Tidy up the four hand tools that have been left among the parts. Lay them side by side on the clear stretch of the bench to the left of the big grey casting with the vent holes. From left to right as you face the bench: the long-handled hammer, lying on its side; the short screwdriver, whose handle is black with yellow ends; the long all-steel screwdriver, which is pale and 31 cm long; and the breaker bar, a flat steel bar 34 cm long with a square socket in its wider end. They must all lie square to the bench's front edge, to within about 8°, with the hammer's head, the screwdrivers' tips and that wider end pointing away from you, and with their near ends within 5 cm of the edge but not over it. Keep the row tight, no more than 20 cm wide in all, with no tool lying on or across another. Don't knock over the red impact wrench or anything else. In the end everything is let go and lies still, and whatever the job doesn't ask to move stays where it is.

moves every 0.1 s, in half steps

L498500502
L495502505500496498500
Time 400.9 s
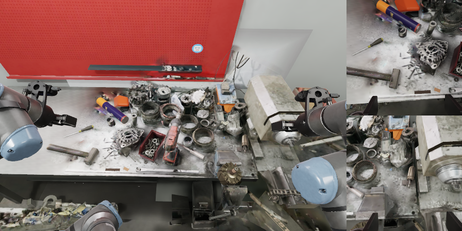C547 R602635357503586551600499496087 L397641366503589546600500494088

L490502512497492494500
L483506521497484492500
L476506530494478489500
L469510539492472485500
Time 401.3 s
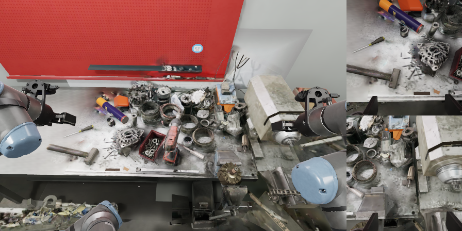C547 R602635357503586551600499496087 L395642368503590544600496500088

L462514548490466483500
L456518557489460479500
L449524566487454478500
L444530573486448476500
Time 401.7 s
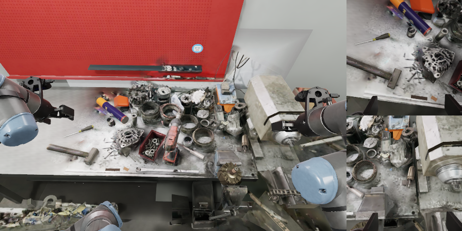C547 R602635357503586551600499496087 L390644375504591541598489516088

L441538581484442474500
L438546588482438474500
L437556596482434474500
L436566602480430475500
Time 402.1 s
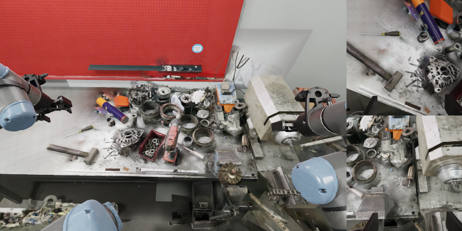C547 R602635357503586551600499496087 L382650385505594535589480541088

L437576608480426475500
L437586612478424475500
L439596614479422477500
L442604615479420479500
